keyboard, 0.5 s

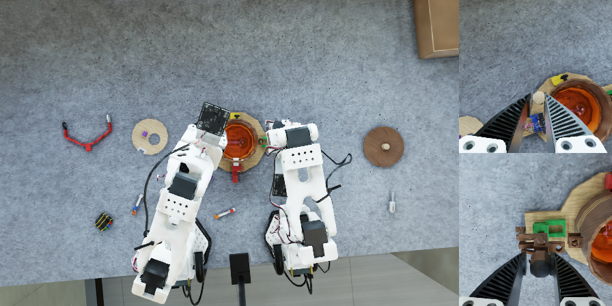R 83 610 27, 1 100 -1, -100 1 3, 16. L -22 562 46, 22 80 56, 93 1 -38, 9. Camera 696, -1 100 1, 100 1 0

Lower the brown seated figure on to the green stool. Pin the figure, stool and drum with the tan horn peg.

R> a1 f14 s1 x14 L> x9
